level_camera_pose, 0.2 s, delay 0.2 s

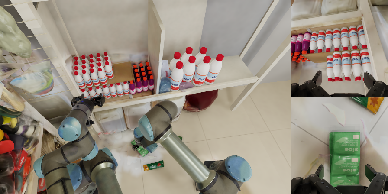R -47 1433 442, 0 100 -1, -75 0 -67, 87. L -277 733 490, -3 52 85, -100 -1 -2, 87. Camera 1477, 0 84 55, 100 0 0
R488858360500600499425500433087 L431683373497552585400499498087

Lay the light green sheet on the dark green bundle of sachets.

R488859361500600500426500433087
